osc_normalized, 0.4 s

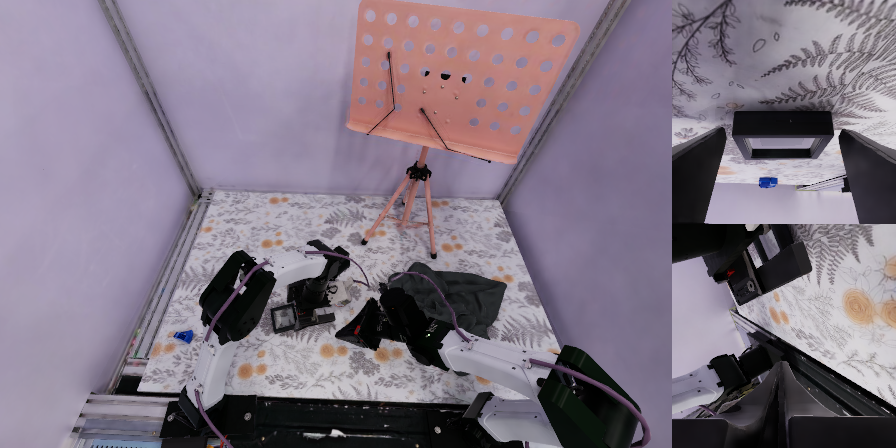R 183 7 114, 33 74 -58, -24 -53 -81, 0. L 268 138 22, -9 21 -97, -94 -34 1, 84. Camera -105 18 875, 64 2 -77, 4 -100 1

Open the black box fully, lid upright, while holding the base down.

[0.000, 0.000, 0.000, 0.000, 0.000, 0.000, 1.00, -0.003, 0.003, 0.005, 0.003, 0.003, -0.001, -0.99]
